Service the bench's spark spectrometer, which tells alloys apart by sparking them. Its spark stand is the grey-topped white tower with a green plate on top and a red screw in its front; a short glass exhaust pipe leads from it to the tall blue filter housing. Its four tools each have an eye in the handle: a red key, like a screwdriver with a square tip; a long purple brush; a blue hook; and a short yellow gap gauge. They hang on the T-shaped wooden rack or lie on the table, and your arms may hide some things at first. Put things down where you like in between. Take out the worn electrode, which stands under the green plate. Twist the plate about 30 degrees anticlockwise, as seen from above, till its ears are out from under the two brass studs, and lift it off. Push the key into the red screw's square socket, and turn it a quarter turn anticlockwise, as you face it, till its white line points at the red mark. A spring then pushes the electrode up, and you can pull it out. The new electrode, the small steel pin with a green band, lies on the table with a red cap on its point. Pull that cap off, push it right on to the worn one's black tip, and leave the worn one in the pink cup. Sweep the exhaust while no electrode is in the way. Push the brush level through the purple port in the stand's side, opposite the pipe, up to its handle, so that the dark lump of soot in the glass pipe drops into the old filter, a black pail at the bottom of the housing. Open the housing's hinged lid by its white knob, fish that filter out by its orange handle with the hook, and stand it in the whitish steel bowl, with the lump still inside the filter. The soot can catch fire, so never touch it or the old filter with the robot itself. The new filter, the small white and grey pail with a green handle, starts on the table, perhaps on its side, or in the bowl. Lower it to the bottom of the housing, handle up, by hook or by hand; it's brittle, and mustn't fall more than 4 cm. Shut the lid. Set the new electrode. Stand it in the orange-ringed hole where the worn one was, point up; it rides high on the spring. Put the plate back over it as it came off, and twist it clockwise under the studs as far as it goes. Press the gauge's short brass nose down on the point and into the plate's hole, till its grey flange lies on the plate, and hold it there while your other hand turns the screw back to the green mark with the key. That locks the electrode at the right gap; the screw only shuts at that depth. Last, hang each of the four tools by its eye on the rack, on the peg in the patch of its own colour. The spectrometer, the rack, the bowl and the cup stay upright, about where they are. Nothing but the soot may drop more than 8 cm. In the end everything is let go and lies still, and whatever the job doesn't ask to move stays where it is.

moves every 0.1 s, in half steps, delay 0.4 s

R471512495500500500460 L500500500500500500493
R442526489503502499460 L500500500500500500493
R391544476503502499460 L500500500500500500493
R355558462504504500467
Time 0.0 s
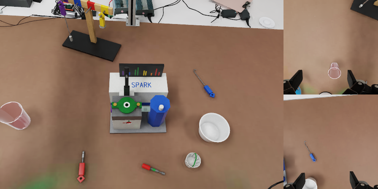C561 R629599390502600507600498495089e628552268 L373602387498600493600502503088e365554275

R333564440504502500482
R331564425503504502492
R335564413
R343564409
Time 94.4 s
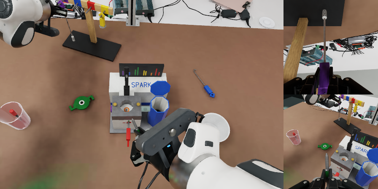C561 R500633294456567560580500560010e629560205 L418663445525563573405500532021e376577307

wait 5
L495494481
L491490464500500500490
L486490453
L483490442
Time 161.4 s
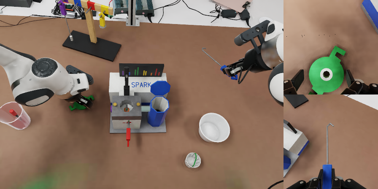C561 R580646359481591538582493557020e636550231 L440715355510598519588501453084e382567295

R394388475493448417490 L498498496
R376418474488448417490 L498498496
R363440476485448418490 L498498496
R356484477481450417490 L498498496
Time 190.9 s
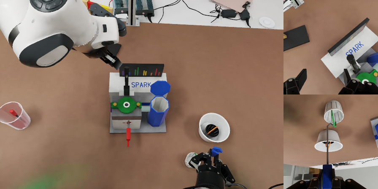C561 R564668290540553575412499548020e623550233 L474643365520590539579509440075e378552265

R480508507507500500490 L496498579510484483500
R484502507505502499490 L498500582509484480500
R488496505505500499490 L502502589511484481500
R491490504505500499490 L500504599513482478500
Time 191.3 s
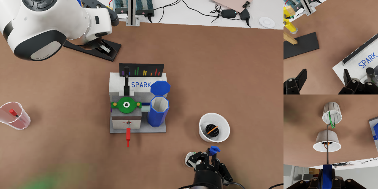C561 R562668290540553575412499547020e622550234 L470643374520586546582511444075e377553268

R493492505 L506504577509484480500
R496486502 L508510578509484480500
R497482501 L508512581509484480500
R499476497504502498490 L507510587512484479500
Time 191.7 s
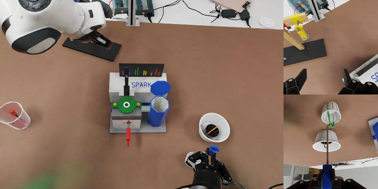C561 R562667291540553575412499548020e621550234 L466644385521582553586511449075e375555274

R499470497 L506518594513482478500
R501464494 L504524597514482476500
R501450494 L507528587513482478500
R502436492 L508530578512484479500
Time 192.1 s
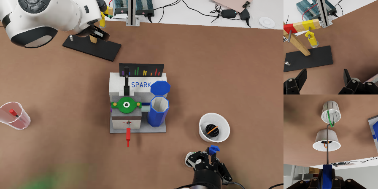C561 R562666291540553575412499548020e622550234 L462646398521578559589509456075e374558283

R501420494 L511526564508486482500
R501408494 L511522553508488482500
R493404508 L517510535506490485500
R482404522503498502490 L521500524504492486500
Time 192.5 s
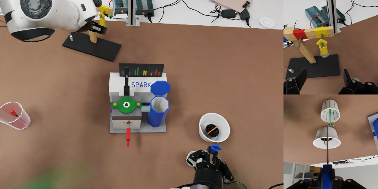C561 R562663291541552575412499548020e624550232 L458650409521573566592508462075e375562289

R476408533 L525494512503496488500
R482436527 L524490510503496488500
R472442537504500498490 L521492508503496488500
R461442547 L519494507502496489500
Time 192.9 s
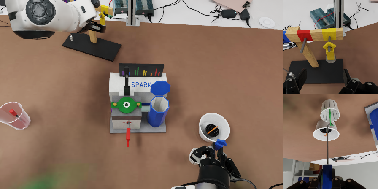C561 R561651292540551576412499548020e631551228 L456655415519570569594506467075e377565294

R452438558503500495490 L519494507502496489500
R445436567503500495490 L519494507500496488500
R439438573503500495490 L519494507500496488500
R437444572503500495490 L519494507500496488500
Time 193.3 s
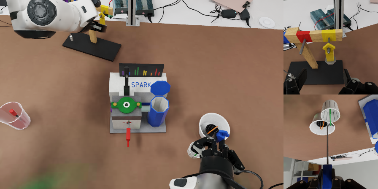C561 R558641296539552576412498547020e635551225 L457655416519569569594506467075e377566295

R433452575501500494490 L519494507500496488500
R430458577501502494490 L519494507500496488500
R431464578501502494490 L518496506502498489500
R428470581501502494490 L513498505501498494500
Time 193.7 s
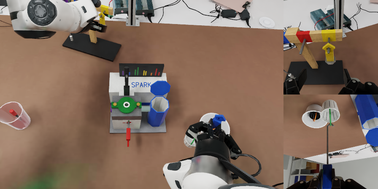C561 R553631303538552576411497546020e634551226 L457655416519569569594506467075e377566295

R426474584500502496490 L507502504
R428478583 L502500504
R428486583500504496490
R433492579500504496490
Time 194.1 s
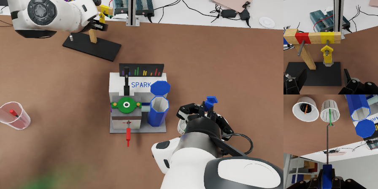C561 R545622313537552577411497545020e628550231 L458654416521568570595503469075e378566295

R437500572500504496490
R444504565501504494490
R453508553501504494490
R458512548501502494490
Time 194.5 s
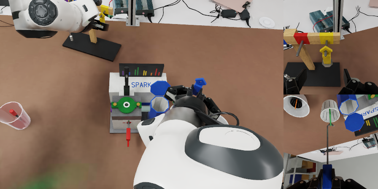C561 R538618321537553576411497545020e622549237 L459654416521568570595502469075e378566295

R463516543
R470516540
R472518539503504495490
R472518539503504495490
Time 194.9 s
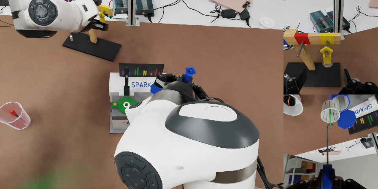C561 R532617328537554576411498546020e616550243 L459654417521568570595502469075e378566295

R471520538
R471520538
R475520534
R478518529
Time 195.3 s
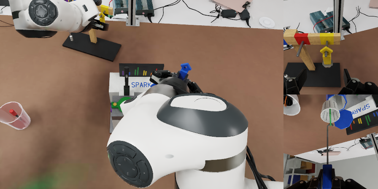C561 R530617330538554575411498546020e614550246 L459654417521568570595502469075e378566295

R482516527
R484514523504502498490
R484512523504502498490
R484512523505502496490
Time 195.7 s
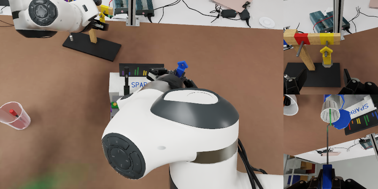C561 R528618332538555575411499546020e612550248 L459654417521568570595502469075e378566295

R485514521505502496490
R485514521505502496490
R485514521505502496490
R485514521505502496490
R485514521505502496490 L505510524498500499473
R486516520 L510516543497500498473
R487518514 L511520553496500500475
R492516507 L512528555496502500492
R496510500 L511532548
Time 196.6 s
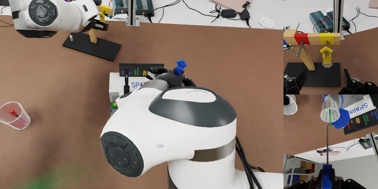C561 R528618333538554575411499546020e611551249 L459654417521568570595502469074e378567296

R499502495 L512528539
R501496494 L510520531
R502492492 L509514524
R504494493 L510510519
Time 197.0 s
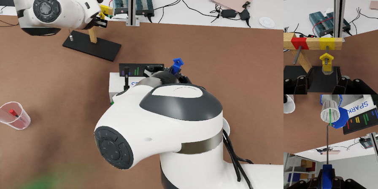C561 R526621336540553575412500547020e608551252 L460657424522568570595501469048e379571301

R505496496 L510508515
R506496497 L510510515
R507496500 L509510512
R505496499 L505506507
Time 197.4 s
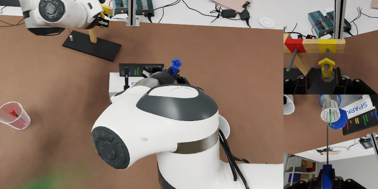C561 R526621336540553575412500547020e607552253 L461660427523568570595500469048e380575305

R505496499 L503504502
R506496497
R506496497
R506496497
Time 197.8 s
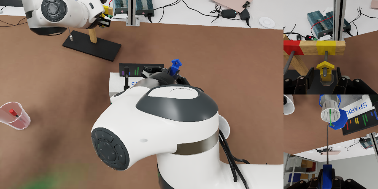C561 R525621336540553575412500547020e607552252 L462661429523568570595500469048e380577306

R506496497
R506496497
R506496497
R506496497
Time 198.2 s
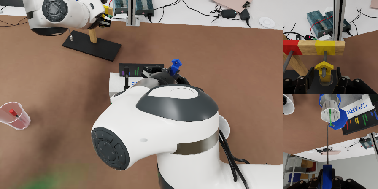C561 R525620336540553575412500547020e607552252 L463662429523568570595500469048e381578307

R506496497
R505496499 L496500500
R507496500 L496498500
R505498499 L496498500
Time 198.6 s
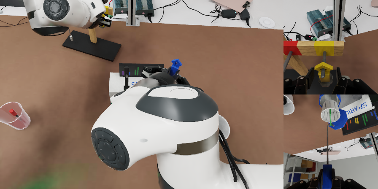C561 R525620336540553575412499547020e607552252 L463662429522569569595501468048e381578307

R505500499
R505502499
R505502499
R505510499502496501490
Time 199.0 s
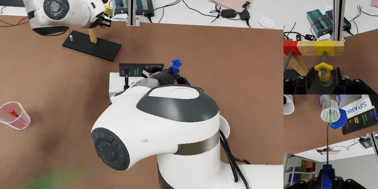C561 R525620336540552575412499547020e608552252 L463662429522569569595501468048e381578307

R504518498502494501490
R501530498502494501490
R497536501502494504490
R496540502502494504490
R495542504
R495544504
R493544505
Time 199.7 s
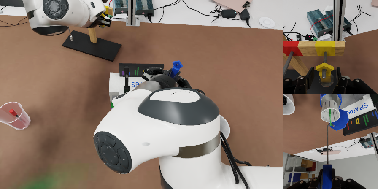C561 R526622335539552576412499547020e608551252 L463661430522569569595501468048e380578307

R492546507
R490548506
R487556506
R484562507
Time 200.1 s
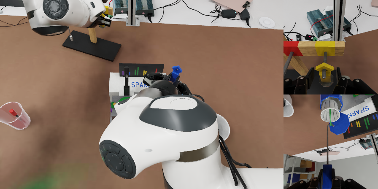C561 R527627335539551577411498546020e608551252 L463661430522569569595501468048e380578307

R484572507
R482578508
R483580506
R483580506
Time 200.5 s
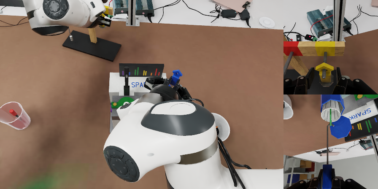C561 R528632334538551577411497546020e607552253 L463661430522569569595501468048e380578307

R483580506
R483580506
R485580505
R485580505
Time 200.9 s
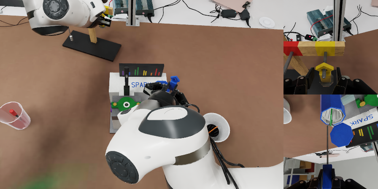C561 R528639335538551577411497546020e605553255 L463661430522569569595501468048e380578307

R486580504
R486580504
R485572503
R485562503
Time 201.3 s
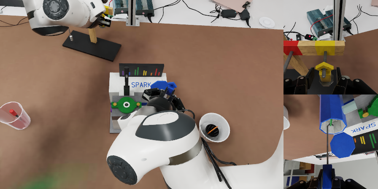C561 R528648335538551577411497545020e602554258 L463662429522569569595501468048e380578307

R485556503
R485550503
R486550501
R486550501
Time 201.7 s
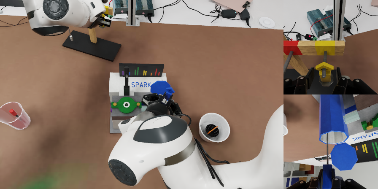C561 R528657335538551577411498545020e598556262 L463662429522569569595501468048e380577307

R487544502
R487536502
R487530502
R487526502
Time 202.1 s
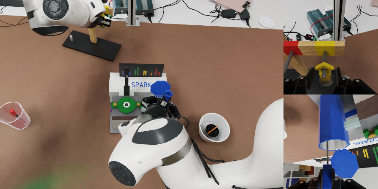C561 R528661335538551577411498545020e596557264 L463661429522569569595501468048e380577307

R488524500
R489524498
R500522493
R512520488
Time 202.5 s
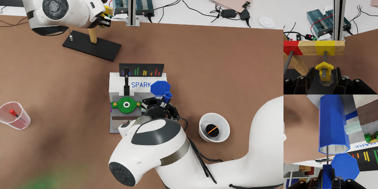C561 R528663336538550577411498545020e595558265 L462661429522569569595501468048e380577307

R520520482496500502490
R526518478495500504490
R522512478495500504490
R519508479494500503490
R513504482494500503490
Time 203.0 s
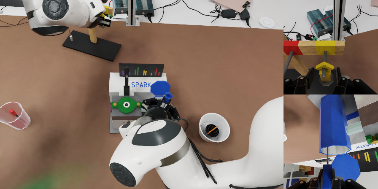C561 R529665335539550577411498546020e595558264 L462661429522569569595501468048e380577307

R509504484494500503490
R507496483492500502490
R507486483490502501490
R507474483490502501490
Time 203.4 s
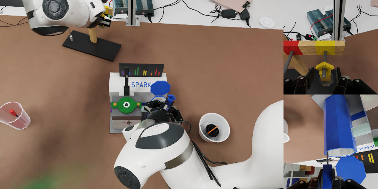C561 R531665334538550578411498545020e596557264 L462661429522569569595501468048e380577307

R507464483490502501490
R505456487491502499490
R505450487490502497490
R503434490490502497490
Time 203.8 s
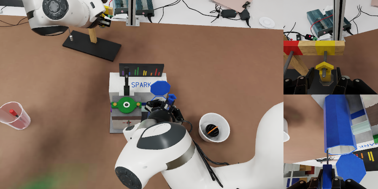C561 R531663334538550578411497546020e598557262 L462661429522569569595501468048e380577307

R501418491490502497490
R497404494490502497490
R494396494489502498490
R495402493489502498490
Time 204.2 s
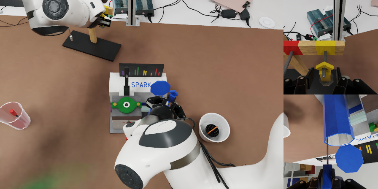C561 R531657334538550578411496546020e600555259 L462661429522569569595501468048e380577307

R499412490489502498490
R494448490490500497490
R491480492490498497490
R492504491489498496490
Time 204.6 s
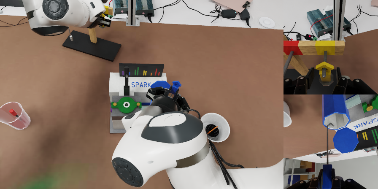C561 R530642335538549578411496546020e605553255 L462661429522569569595501468048e380577307

R492512491489500496490
R492512491489500496490
R492512491490500497490
R492512491490500497490
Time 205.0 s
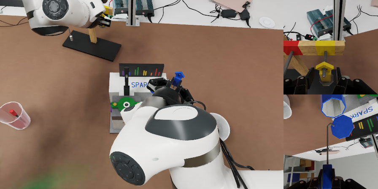C561 R530632335538549579411496545020e609551251 L462661429522569569595501468048e380577307

R492512491490500497490
R493512492490500497490
R493512492490500497490
R495512493489500498490
R496512495489502498490
R496512495489502498490
R496512495489502498490
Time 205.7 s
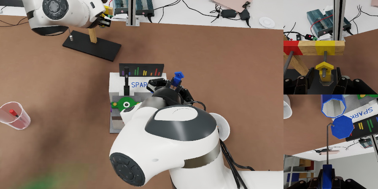C561 R530632334537549579411496545020e609551251 L462661429522569569595501468048e380577307

R494510494492500498490
R494510494492500498490
R505494487494506506490 L500500500501500498460
R515476479495510513490 L500500500501500498460
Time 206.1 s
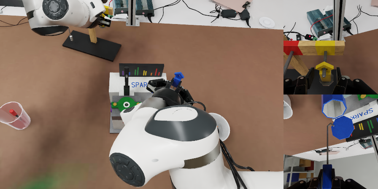C561 R530632334538549578411497545020e609551251 L462661429522569569595501468048e380577307

R531492446500522539490 L499502502500500500460
R546508418507532564490 L500502500500500500471
R550538395512540579490 L500504500500500500479
R553560385514544584490 L500504500500500500479
R547576384514550584490 L492500486500500500479
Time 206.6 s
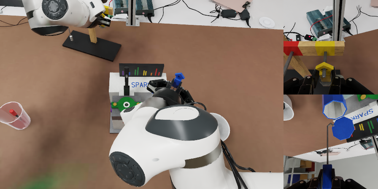C561 R531632332538552576413493549020e611551249 L463661429523569569595501468021e380577307

R537586389514552584490 L481496473498498499490
R521592396511556585490 L478494462
R510596399509558584490 L477494452
R496602403506560582490 L469492434499498502490
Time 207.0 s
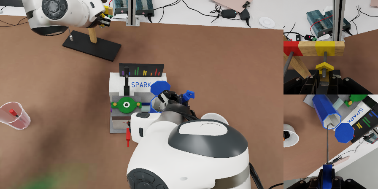C561 R535637319533561572432462563020e618549241 L463661429523569569595500468021e380577306

R487606407504562581490 L463492416499500502490
R477608413502564580490 L455488382495516504490
R470610416499566578490 L449484353490530506490
R462614422497568577490 L450480339489540507490
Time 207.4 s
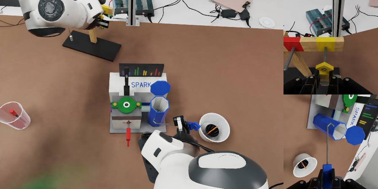C561 R537653302525569568480436574020e624550234 L461661425524569568594500467021e379574303

R454618427495568576490 L451478337490544510490
R443622430490570573490 L464484347490542510490
R434624434489570570490 L477492364492538509490
R447592455488550549490 L489496399494528506490
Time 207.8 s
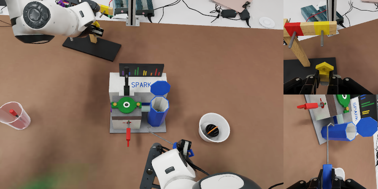C561 R534667289516575564530435569020e622550234 L458659409532571562590498456021e374566295

R440596456486552548490 L502496409496528502490
R428596456485558554490 L512492412496530500490
R411602450483566562490 L528486392497538498490
R403614444479570564490 L540484375497546498490
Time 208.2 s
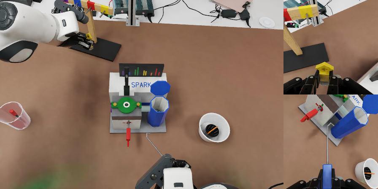C561 R529680281509580560568451555020e616550238 L454657391541575552580498440021e364559286

R414614452478558550490 L563480363498552492490
R428610465479546536490 L581476357498558487490
R449594477483528520490e411556569 L607472363500562479490
R463580483488516512490e429548547 L627470370502564476490
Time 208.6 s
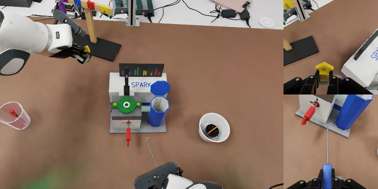C561 R521692276502583556591476533020e605552250 L455658375546577544570499429021e357557282

R473558487493508508490 L637472392505560471490
R478542487496504507490 L643474410508556470490
R479534488497502505490 L633488434509550473490
R481532489 L624494454510544476490
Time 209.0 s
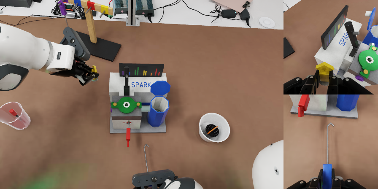C561 R514706272499587549599494512020e592559262 L465659354557577530549498413021e349559283

R493524489 L600504479509532480490
R503518488495504501490 L579514495507524483490
R502514489495504501490 L550522506506514490490
R502512489495504501490 L530524513505508491490
